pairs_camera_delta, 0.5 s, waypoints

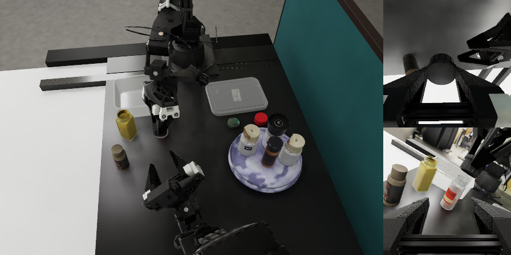R -75 87 781, -42 -73 54, 81 -57 -13, 58. L -84 -3 786, -5 86 50, 40 48 -78, 35. Camera 815, 0 -59 -81

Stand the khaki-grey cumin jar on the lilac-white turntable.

R: position x=-72 y=+22 z=+31 rotation rx=-14.5 ry=-16.5 rz=+3.3 grip=+1 | L: position x=-81 y=+21 z=+13 rotation rx=+16.4 ry=-5.8 rz=-4.6 grip=-35
